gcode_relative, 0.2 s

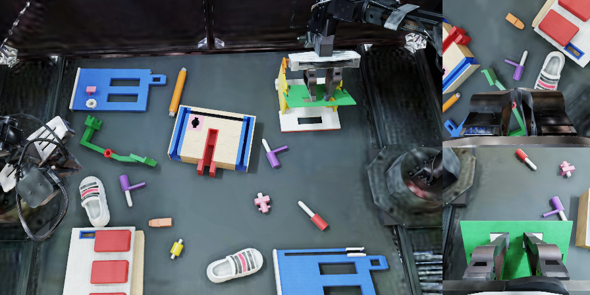R 190 -251 127, -57 -2 -82, -2 100 -1, 19. L 9 270 192, 0 -37 -93, -60 75 -30, 0. Camera -231 -17 837, 39 0 -92, -3 -100 -1

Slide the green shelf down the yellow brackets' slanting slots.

T1 G91 G1 X0.1 Y0.2 Z0.7 A0.0 B0.0 C0.0 S0.0
T2 G91 G1 X0.3 Y-0.6 Z0.0 A0.3 B-0.1 C-0.2 S0.0
